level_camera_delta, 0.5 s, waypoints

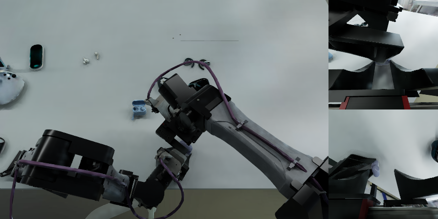R 67 654 226, -16 98 13, 62 0 78, 80. L 53 686 198, 60 7 79, 80 1 -61, 45. Camera 706, -1 89 45, 100 1 0

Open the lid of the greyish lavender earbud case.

R501500501499500501477 L500500500500500500483
